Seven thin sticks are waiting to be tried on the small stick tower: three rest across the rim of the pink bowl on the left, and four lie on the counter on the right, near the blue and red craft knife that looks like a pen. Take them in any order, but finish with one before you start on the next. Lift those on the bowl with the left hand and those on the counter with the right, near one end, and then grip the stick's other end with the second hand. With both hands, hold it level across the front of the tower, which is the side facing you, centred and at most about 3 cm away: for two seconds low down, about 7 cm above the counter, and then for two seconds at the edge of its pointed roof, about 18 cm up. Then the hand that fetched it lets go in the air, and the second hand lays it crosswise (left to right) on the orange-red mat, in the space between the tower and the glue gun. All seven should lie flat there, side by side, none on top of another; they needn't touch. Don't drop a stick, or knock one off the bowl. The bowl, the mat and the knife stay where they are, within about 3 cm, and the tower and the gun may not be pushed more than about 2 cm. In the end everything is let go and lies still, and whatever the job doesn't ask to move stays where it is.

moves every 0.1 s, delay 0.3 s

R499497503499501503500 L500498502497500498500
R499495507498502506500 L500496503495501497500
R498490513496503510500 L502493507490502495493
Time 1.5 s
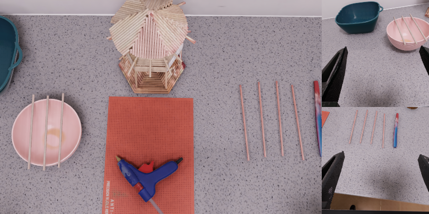C573 R580667252492540591599495511094 L420670252502514599599511497095

R497488518495504512500 L504492510487502493493
R495486524494505515492 L504491515484501493489
R494487527493506516492 L505491518482502493492
R492488531492506516491 L507493522481502493488
R490491532492506516495 L511494525481503494492
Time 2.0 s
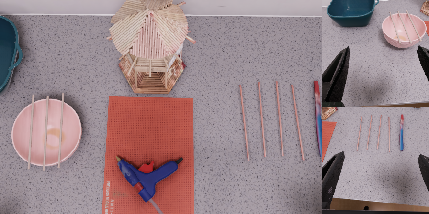C573 R579662257489541590599511507093 L421668254505527596600503494087

R484494533492504516494 L511499528480501496489
R486496534492506515500 L511501530479499497492
R484499534493505514493 L517506530480501498488
R484501533493506514495 L519508531481501499492
R483504532492506513493 L521512529482501500489
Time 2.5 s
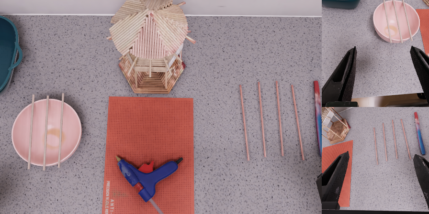C573 R575656271486546588591541494081 L425666265510555583599490494069

R481505532492505513500 L521514528483500502492
R480508532493506512494 L522517525484500503488
R479510531493506512500 L523519524486500503492
R477513529493505511493 L523521521487500503489
R477514528493506511495 L522522518488500504492
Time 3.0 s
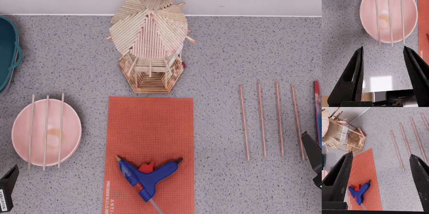C573 R567655287482550585576562480071 L435671278510578562599488498051

R476516526493506510493 L519520514490500504489
R475516525493505510495 L517519512492501504492
R475518524493505510493 L513516509494501503489
R475520523494506509495 L511514507495500502492
R474522521494506509494 L508511505496500502489
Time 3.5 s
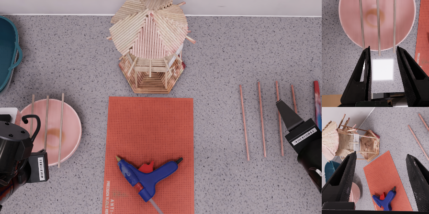C573 R557659300479553582558574467061 L445681286505589546600494501033

R474523520493505509500 L508509505497500502492
R474524518493505508493 L506508504
R474524517494506508495 L505508503498500502500
R473526515494506508493 L504508503
R473527514494505508500 L505507503498500501500
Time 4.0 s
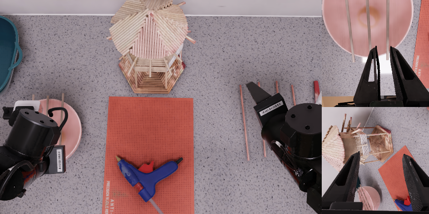C573 R545666311476556579540580455052 L449687288502592540600497501017

R474528512495505507494 L504507502
R474528510495506507500 L503507502
R475528508494505507493 L502505502
R476527507495504506495 L501502501
R480525506496504505493
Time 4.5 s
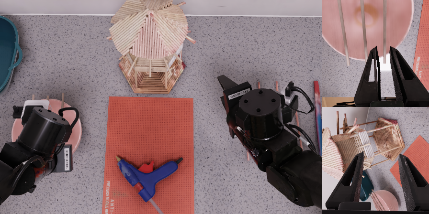C573 R533676318475559577522581446042 L451690289500593537600499501017

R483523504496504504495
R487519503497504503493
R489516502498503503500
R491514501498502503494
R493513501498502502500
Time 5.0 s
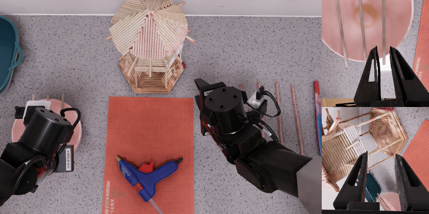C573 R523686321474561575509579439032 L451691289500593537600499501017

R493511501498502501500
R494509501498502501500
R497507501
R498507501
R497508501499502501500
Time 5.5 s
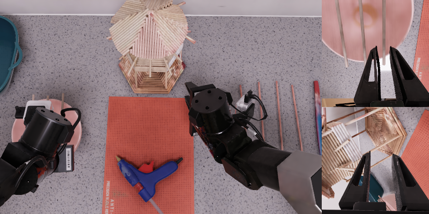C573 R518691321473561574503578437026 L451691289500593537600500501017

R496509500
R496509500499501501500
R498506500
R500504500
R501503500
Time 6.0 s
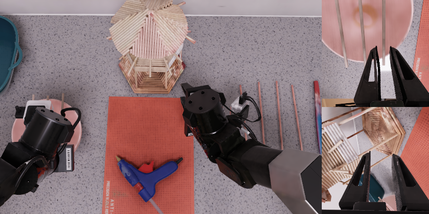C573 R517694322473562574501577436026 L451691289500593537600499501017

R501503500
R501503500
R501503500
R501502499
R501501500
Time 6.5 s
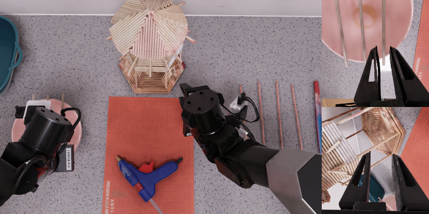C573 R516694322473561574500577436026 L451691289500593537600499501017

R500501500
L500504501
L500508503
L500515501499500501500
L499519500
L498517498
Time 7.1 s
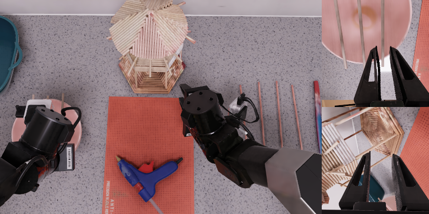C573 R516695322473562574500577436026 L452691290501593538600499501017

L498513498
L498509499
L498507499
L497504499499500501484
L497502499499500501484
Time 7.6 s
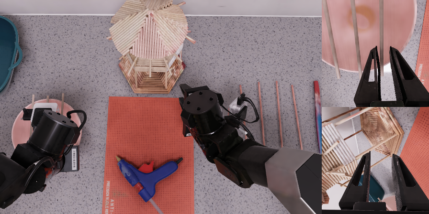C573 R516695322473562574500577436026 L452698290500593537600499501017

L497501499500500501495
L498501499
L498498499
L498494499
L500486500500504500498
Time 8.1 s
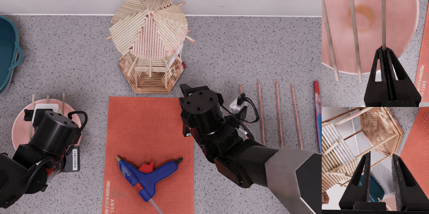C573 R516695322473562574500577436026 L452699290500593537600500501003

L501479501500507500498
L503477503501512501498
L506479504501516502498
L507485504501517502498
L508488505502517503498
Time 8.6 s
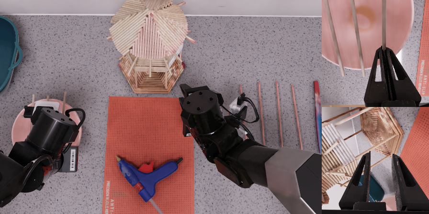C573 R516695322473562574500577436026 L452694290501593537600502493003

L508492505502517504498
L509494506502518504498
L510496506502518504498
L510498506502517505498
L511499506502517505498
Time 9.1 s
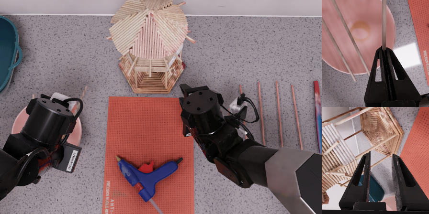C573 R516695322473562574500577436026 L455688293506592538593509463003

L512500507503518505498
L512501508504518504498
L512501509504517504498
L511501510505517504498
L512501511505518504498
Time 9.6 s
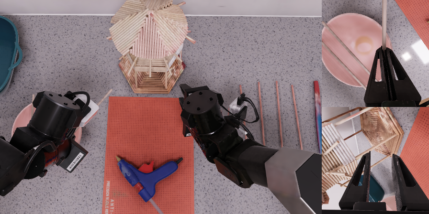C573 R516695322473562574500577436026 L460688296510591539575519437003

L512503511505517503498
L512503512506517503498
L511504513507517503498
L511505514507516503498
L511508515507516503498
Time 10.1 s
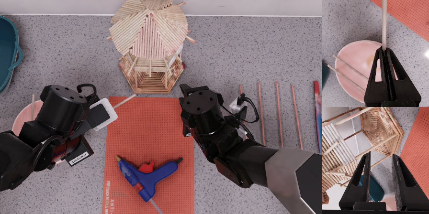C573 R516695322473562574500577436026 L465688301517589543550530419003

L511508517507515503498
L512510519509515503498
L514511521510515502498
L515513522510512502498
L515514523510510502498
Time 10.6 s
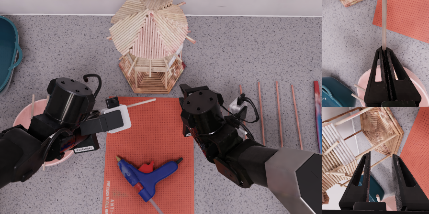C573 R516695322473562574500577436026 L471690307525584548524543413003

L514513520509508501498
L513512516508506501498
L510510513507504501498
L510508510507503500498
L509507508506502500498
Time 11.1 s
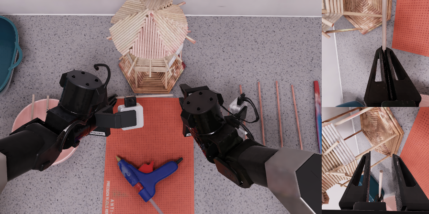C573 R516695322473562574500577436025 L480695319534574557504560420003

L508506506505501500498
L508506505505501500498
L507505504505502501498
L505504501503501501498
L505503501503501500498
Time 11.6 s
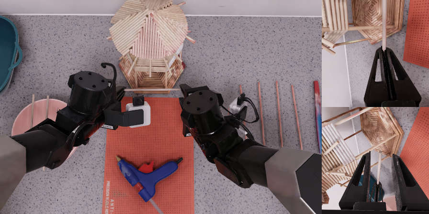C573 R516695322473562574500577436025 L484698324537567564502569427003

L507502502504501500498
L508503502505501500498
L508504501506501500498
L505503500503501500498
L503503498
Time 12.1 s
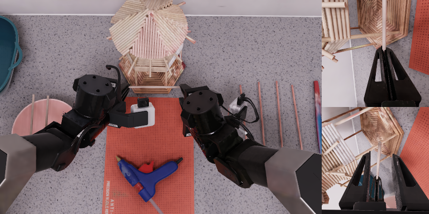C573 R516695322473562574500577436025 L486699326537562569501574433003

hold
hold
hold
hold
hold
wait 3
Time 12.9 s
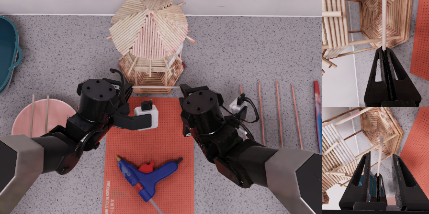C573 R516695322473562574500577436025 L487700326538560571500576435003

R499503503
R497507506
R496508507
R496508507
R497506507
R498505508
R499503506
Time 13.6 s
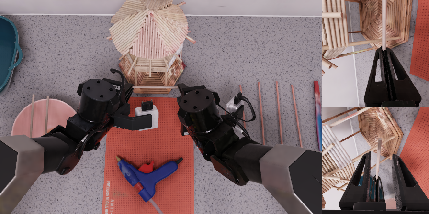C573 R515697323473562574500576436025 L488700326538560571500576435003

R499502505
R499503505
R499503507
R499504507
R499502505500500500475
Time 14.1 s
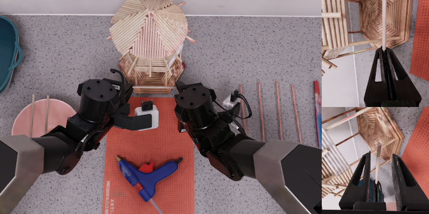C573 R514699325473562574500576435025 L488700326538560571500576435003

R500501503500500500475
R500500502500500500488
hold
hold
hold
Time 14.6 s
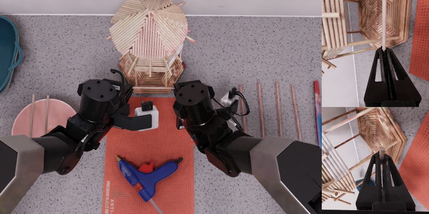C573 R513700327473562574499577436003 L488700326538560570500576435003

hold
hold
hold
hold
hold
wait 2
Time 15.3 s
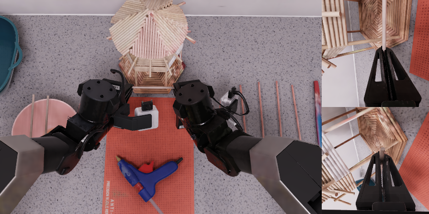C573 R513700327473562574499577436003 L487700326538560571500576435003

hold
hold
hold
hold
hold
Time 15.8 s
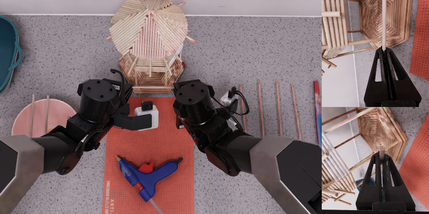C573 R513700327473562574499577436003 L487700326538560571500576435003

hold
hold
hold
hold
hold
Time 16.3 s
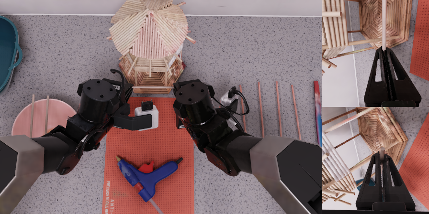C573 R513700327473562574499577436003 L487700326538560571500576435003

hold
hold
hold
hold
R500495493 L500495494
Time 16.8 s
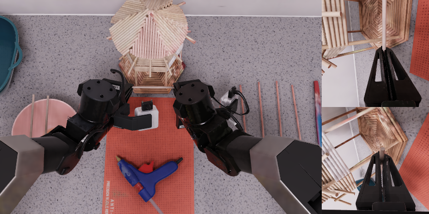C573 R513700327473562574499577436003 L487700326538560571500576435003

R500491487 L500491487
R501479481 L501479480
R501469478 L502469477
R500457484 L502456484
R500450491 L502449491
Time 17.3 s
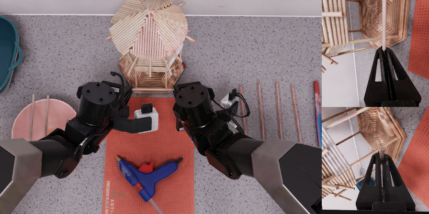C573 R513698325473562574500577436003 L487698324538560571500576435003

R500450504 L501450504
R500454511 L501454511
R500467514 L500468514
R499478513 L500478513
R498490507 L500491507
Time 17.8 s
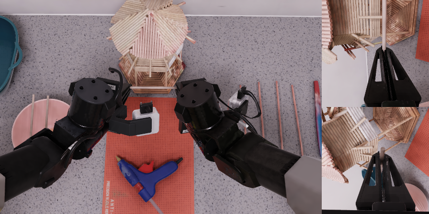C573 R513681320473563573500576435003 L488681319538561570500576435003

R499497503 L499497504
R499502500 L500501500
R499502500
R499502500
R499502500
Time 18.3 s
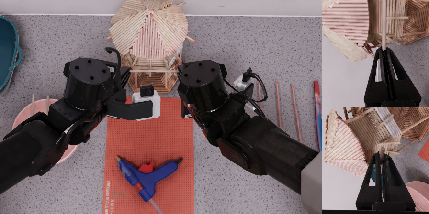C573 R514671325473561574500577436003 L488671324538559571500577436003

R499502500
hold
hold
hold
hold
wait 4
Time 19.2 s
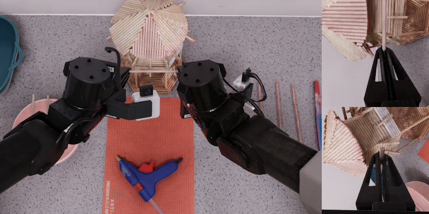C573 R513671325473562574500577436003 L488671324538560571500576436003

hold
hold
hold
hold
hold
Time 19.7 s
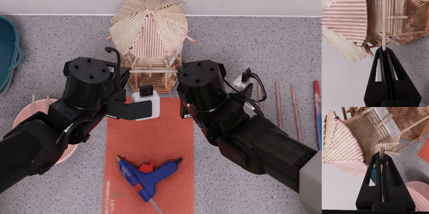C573 R513671325473562574500577436003 L488671324538560571500576436003

hold
hold
hold
hold
hold
